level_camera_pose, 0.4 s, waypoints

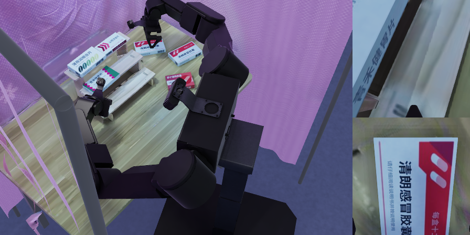R -118 1358 1454, -14 99 -3, -24 -1 97, 94. L -279 1350 1074, 21 74 64, 95 0 -31, 0. Base. Camera 1423, 0 80 60, 100 0 0
R471839614486599497476499597094 L430837519521574564595500469000 B500500500

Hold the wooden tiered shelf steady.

R470848614487599497476500597094 L429841518521574564595500469000
